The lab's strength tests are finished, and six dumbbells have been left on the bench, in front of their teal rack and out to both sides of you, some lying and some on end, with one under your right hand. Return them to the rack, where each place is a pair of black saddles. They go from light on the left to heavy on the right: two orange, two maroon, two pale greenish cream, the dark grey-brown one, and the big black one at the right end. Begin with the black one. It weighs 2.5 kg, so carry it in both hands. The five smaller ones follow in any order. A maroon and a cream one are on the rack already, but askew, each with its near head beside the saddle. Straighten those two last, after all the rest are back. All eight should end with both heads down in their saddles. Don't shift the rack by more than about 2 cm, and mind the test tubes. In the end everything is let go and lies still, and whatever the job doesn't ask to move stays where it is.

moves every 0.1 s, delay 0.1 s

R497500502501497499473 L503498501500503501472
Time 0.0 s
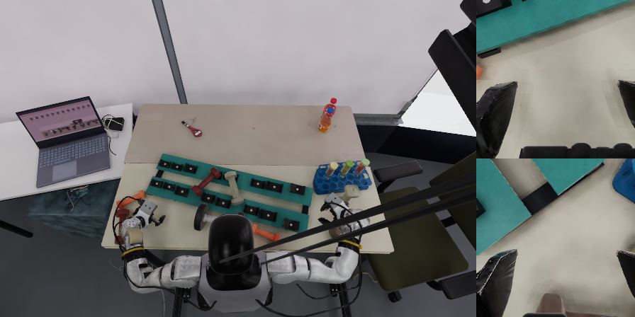C559 R587758338470586541578498563082e575718279 L408769347526571566585517449083e416732275

R494500504502495498473 L507496502499506502472
R483500512506486494484 L519489505498516505485
R474500518509478491500 L528482508497524508500
R463499523512470488500e500501503 L539477509497532511500
R458499525514467486500e500501505 L544477507496536512500
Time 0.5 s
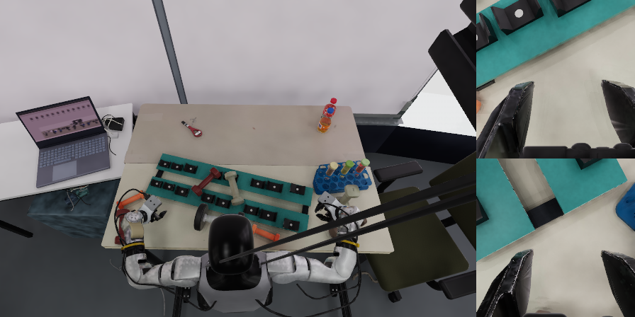C559 R581757342469585542565487575056e575719280 L415763350535573559571520433056e415729279

R452498525515466486500 L546474504497537514500
R450498526516465486500 L546475501497537515500
R449498523516465486500 L547477497499536516500
R449499521517466487500 L546476496501535517500
R449499518517466487500 L545478492504534518500
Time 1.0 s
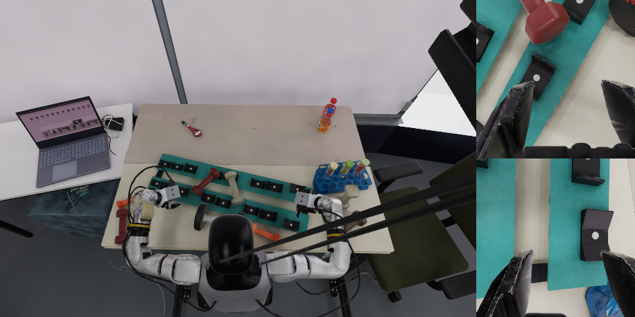C559 R560755353463581546517457589056e574720285 L436750354547582534519529406056e414721291

R449498517518466487500 L544476491506534518500e505477522
R448497515518466488500 L545480487509534518500e504477518
R449497513518467488500 L546482483510533516500
R449496510518466489500 L549490477510534515500
R449496509518466489500 L548491476512535515500
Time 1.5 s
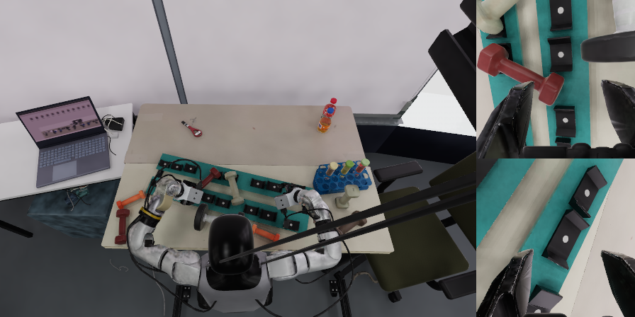C559 R540753360454574548471436571056e572724292 L454739351540589523467537413056e416714300

R450496506518466490500 L546496474513535515500e512489519
R451497504517466490500 L544498473513535515500e514486521
R453496502517465491500 L541504470512534515500
R453496500516464491500 L540508469510534515500
R454497497514464490500 L536510469510534516500
